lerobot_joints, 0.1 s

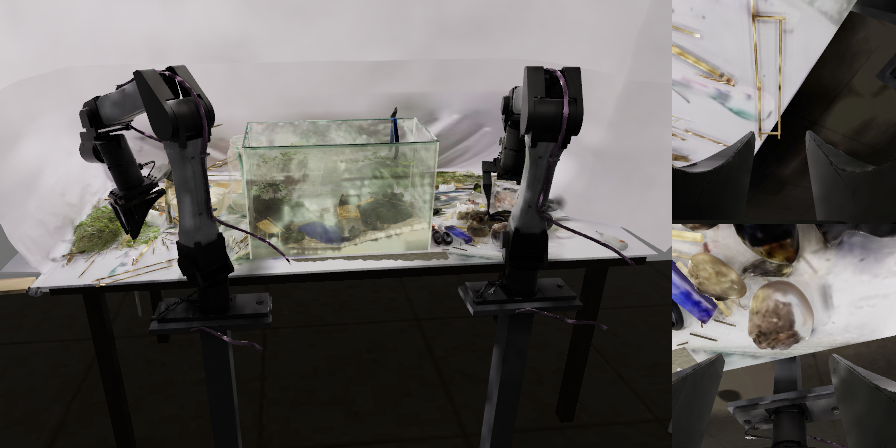R joints -14 79 60 -59 0 3, 229 -366 101, 19 -5 -98, -30 -95 -1, 87. L joints 46 92 73 -80 10 105, 169 493 106, 1 -25 -97, -85 -51 12, 42. Camera -911 157 578, 91 -9 -40, -10 -100 0
{"right_j1.pos": -14.2, "right_j2.pos": 79.3, "right_j3.pos": 59.7, "right_j4.pos": -59.0, "right_j5.pos": -0.2, "right_j6.pos": 3.2, "right_grip.pos": 100, "left_j1.pos": 46.3, "left_j2.pos": 92.4, "left_j3.pos": 72.7, "left_j4.pos": -80.3, "left_j5.pos": 10.2, "left_j6.pos": 105.4, "left_grip.pos": 48}

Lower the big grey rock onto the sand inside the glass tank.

{"right_j1.pos": -14.7, "right_j2.pos": 78.8, "right_j3.pos": 56.6, "right_j4.pos": -56.4, "right_j5.pos": 0.3, "right_j6.pos": 3.8, "right_grip.pos": 100, "left_j1.pos": 46.5, "left_j2.pos": 90.5, "left_j3.pos": 77.2, "left_j4.pos": -83.6, "left_j5.pos": 10.3, "left_j6.pos": 105.6, "left_grip.pos": 49}
